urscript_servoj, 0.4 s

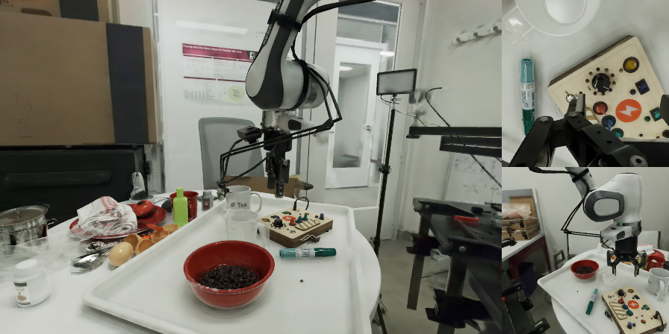R joints 19 38 -30 -123 39 154 106, 540 -132 130, 4 -2 -100, 56 -83 4, 74. Camera 350 487 312, 38 -91 -17, -92 -39 1
servoj([0.3402, 0.6604, -0.5162, -2.1533, 0.6760, 2.6936, 1.8507])
rq_move(39)

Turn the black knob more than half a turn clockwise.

servoj([0.3608, 0.6196, -0.5377, -2.1913, 0.6415, 2.6657, 1.8643])
rq_move(0)
